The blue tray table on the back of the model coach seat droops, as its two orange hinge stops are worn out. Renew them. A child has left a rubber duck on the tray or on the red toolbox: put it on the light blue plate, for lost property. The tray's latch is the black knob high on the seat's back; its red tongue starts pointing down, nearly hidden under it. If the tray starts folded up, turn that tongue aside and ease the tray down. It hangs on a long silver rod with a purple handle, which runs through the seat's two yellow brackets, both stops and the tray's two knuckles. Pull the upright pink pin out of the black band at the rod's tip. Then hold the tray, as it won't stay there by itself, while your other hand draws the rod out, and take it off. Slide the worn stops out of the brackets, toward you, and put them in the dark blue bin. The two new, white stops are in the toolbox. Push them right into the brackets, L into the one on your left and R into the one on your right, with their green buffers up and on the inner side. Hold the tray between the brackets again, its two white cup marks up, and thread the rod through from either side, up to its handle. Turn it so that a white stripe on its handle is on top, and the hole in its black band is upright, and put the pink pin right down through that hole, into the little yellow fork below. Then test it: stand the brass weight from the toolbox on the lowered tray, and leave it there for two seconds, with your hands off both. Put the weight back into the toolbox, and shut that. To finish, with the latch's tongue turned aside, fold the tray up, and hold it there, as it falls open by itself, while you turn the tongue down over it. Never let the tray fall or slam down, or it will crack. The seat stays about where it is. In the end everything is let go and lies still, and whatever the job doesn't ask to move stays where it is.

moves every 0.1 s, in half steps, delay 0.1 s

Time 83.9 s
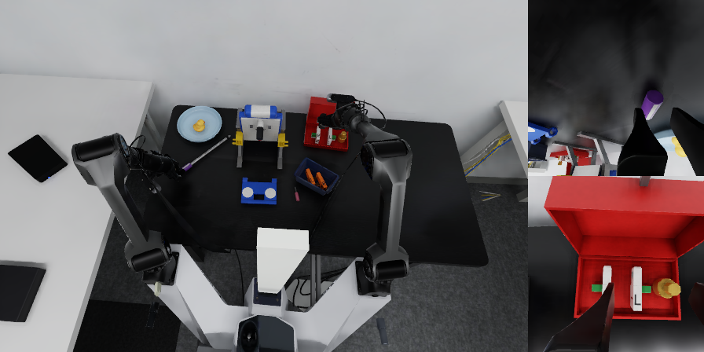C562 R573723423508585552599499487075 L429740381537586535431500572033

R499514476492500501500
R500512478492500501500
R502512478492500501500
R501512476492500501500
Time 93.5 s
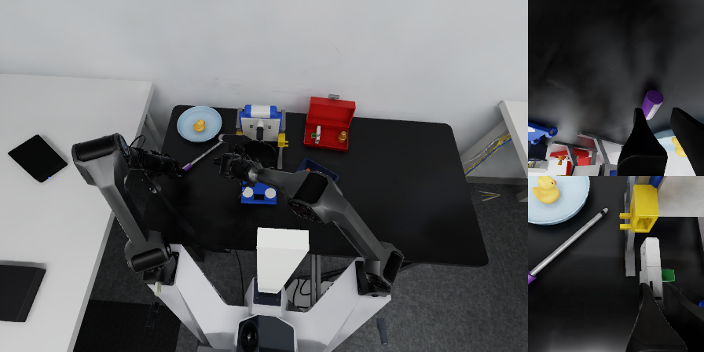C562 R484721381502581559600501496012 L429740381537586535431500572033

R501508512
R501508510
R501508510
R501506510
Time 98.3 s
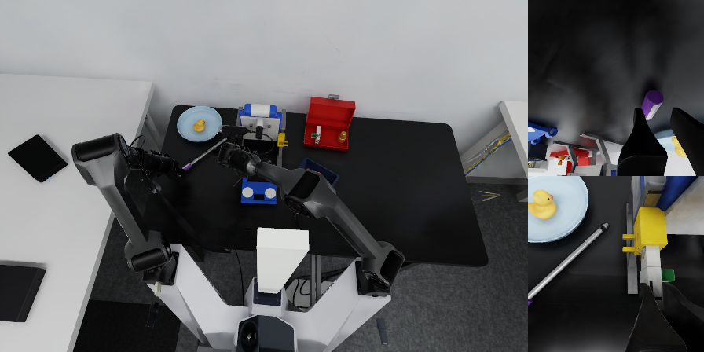C562 R483722390504580559600500494012 L429740381537586535431500572033

R497500506
R499500506
R499500506
R497500506
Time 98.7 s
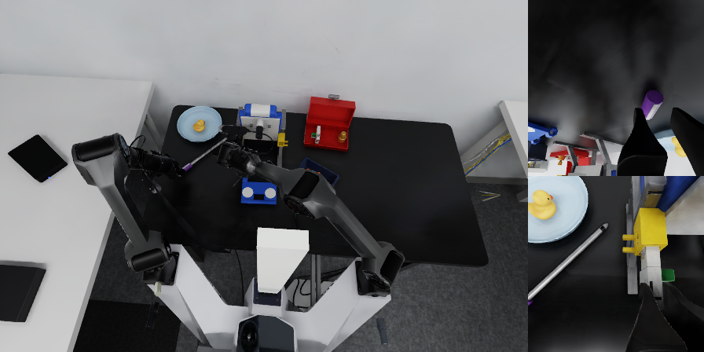C562 R483722391504581559600500493012 L429740381537586535431500572033

R498500504
hold
hold
hold
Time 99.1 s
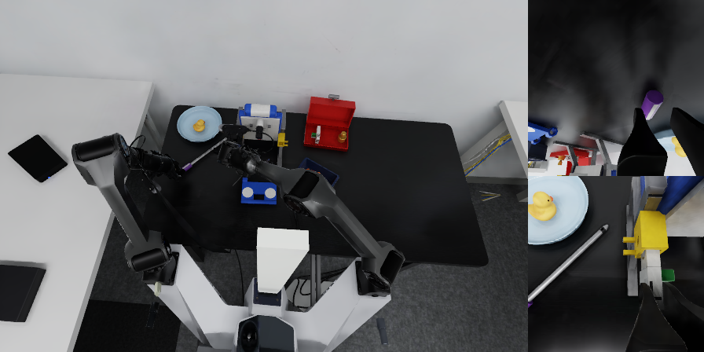C562 R483722391504581559600500494012 L429740381537586535431500572033

R499500506
R501500512
R501500512
R502500514
R502500514502500500500
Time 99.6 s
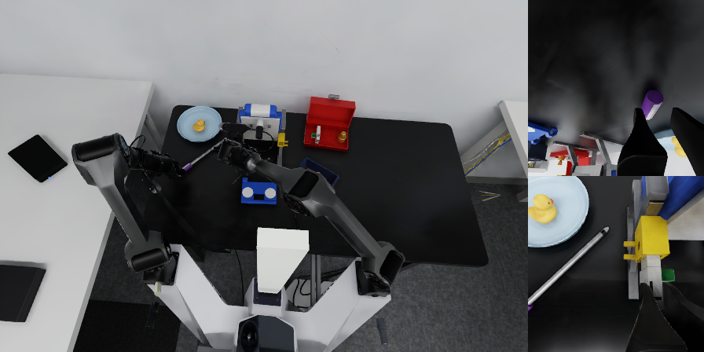C562 R483722393503581559600500494012 L429740381537586535431500572033

R503500512
R501500508
R502502504
hold
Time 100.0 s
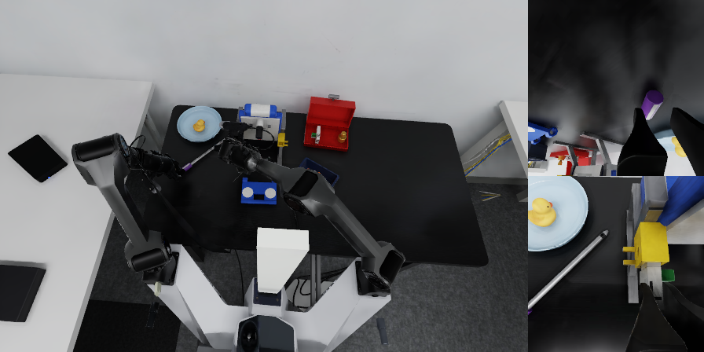C562 R483722394503580559600501493012 L429740381537586535431500572033

hold
R502502502500500498515
R502502502500500498515
R502500502500500498510
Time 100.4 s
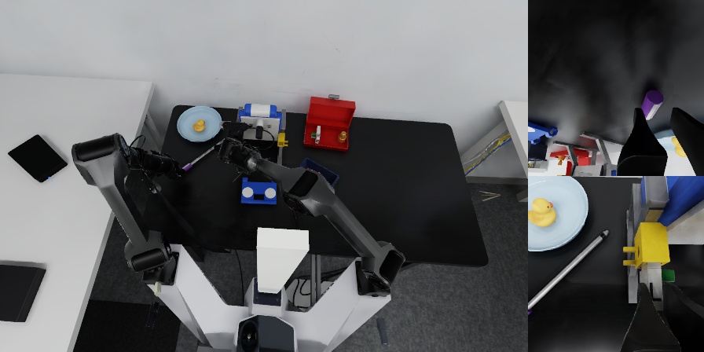C562 R483722394503580560600501494021 L429740381537586535431500572033

hold
hold
hold
hold
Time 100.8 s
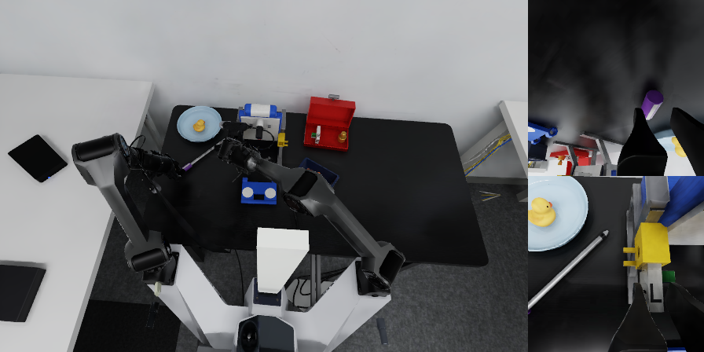C562 R483722395504580560600500494026 L429740381537586535431500572033

R500478480 L525498489500508504500
R498456460500498502500 L551496479499516506500
R499450456 L555496476499518506500
R505440450495490506500 L564498469499520508500
R520438446491484509500 L568496465499522508500
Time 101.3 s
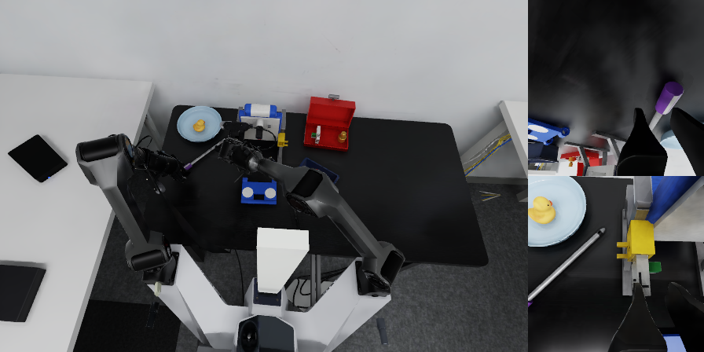C562 R485717390504581559600499494026 L435738379538587532436499577033

R528440443487480511500 L572496464499524510500
R536446448486476517500 L575496462499524510506
R546450451488476521500 L577496462499524510506
R549456453487476523500 L573496460499524510500
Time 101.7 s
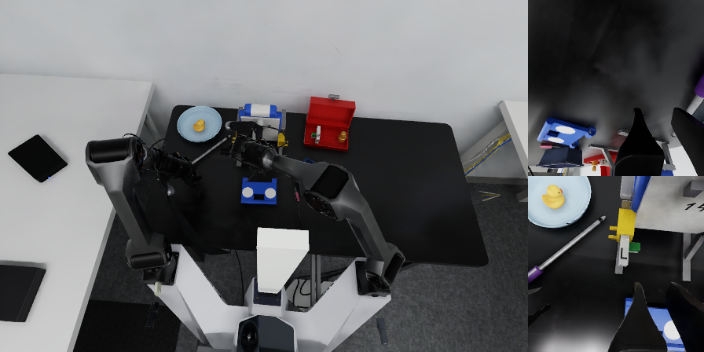C562 R491708381495585553600503505026 L447737374538588527448497585037

R558466464493480527506 L575496460497522510500
R565474475497484530506 L573496460497522510500
R570480482499488532500 L571496459497522510500
R570494500503496528500 L571496459499522510500
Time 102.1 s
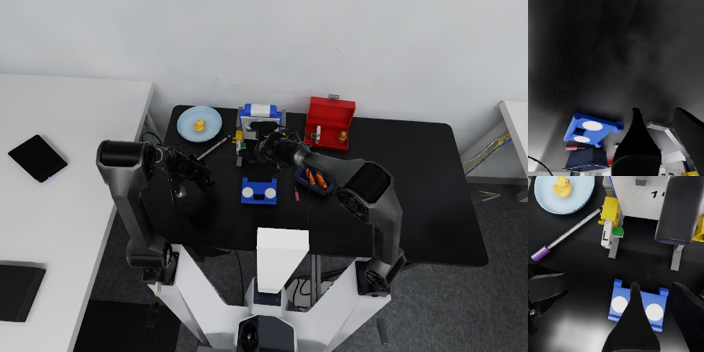C562 R503703376479586547598516514031 L460736369538590521460495592038

R569504512507502527500 L571496461499522510500
R568512522512506523500 L571496461499524510500
R544506517510504517500 L547498473499516508500
R546500517514506516505 L547496479501516506506
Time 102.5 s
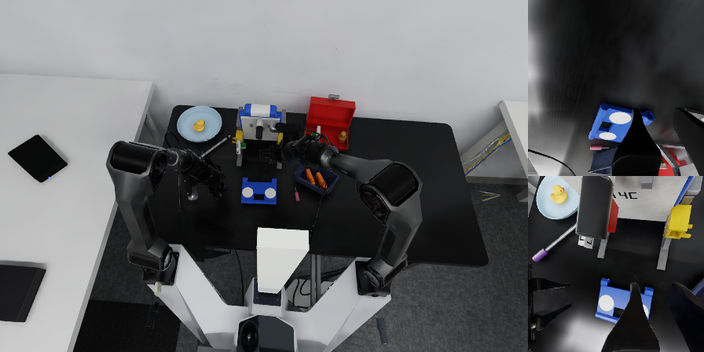C562 R516706377470583548595527514031 L473735362537592515473495596038

R557498516519510514505 L557492480503516506506
R572500518523514513500 L571488476503522506500
R553498514519512510500 L550490483503516506500
R550502522517508506500 L550492483501516506500
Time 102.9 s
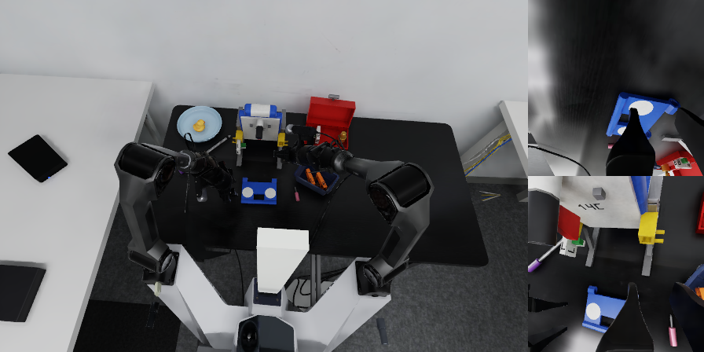C562 R526708379469577555595530511036 L482734357535593511484495599044

R529498515516508502500 L531494489502510504500
R536504520518510502500 L546494483500514504500
R529506515514512498500 L532498483500510504500
R548514523517518496500 L547496475498514504500
